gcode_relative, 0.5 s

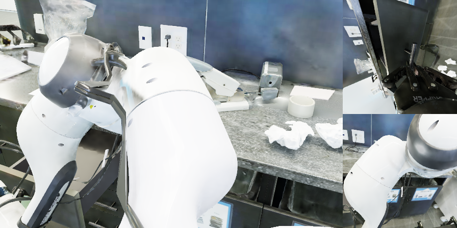R 281 631 -109, 80 26 -54, -56 -3 -83, 13. Camera -143 -21 571, 78 38 -49, 43 -90 0

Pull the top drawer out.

G91 G1 X-5.9 Y0.0 Z-0.1 A0.1 B-0.2 C0.0 S0.0
